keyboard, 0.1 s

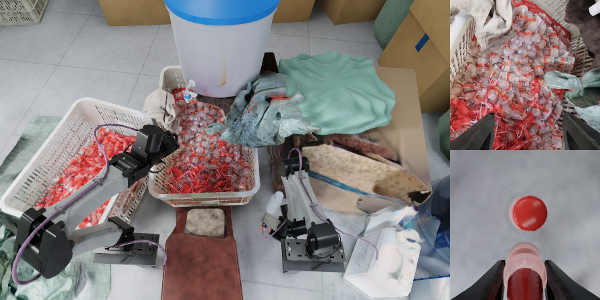R 254 1254 293, -31 94 16, 46 0 89, 30. L -176 769 487, 22 60 77, 81 -55 19, 52. Camera 1324, 2 86 50, 100 -2 0

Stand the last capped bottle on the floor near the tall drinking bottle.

R> x30 L> d4 r6 w6 i3 e1 j2 x1
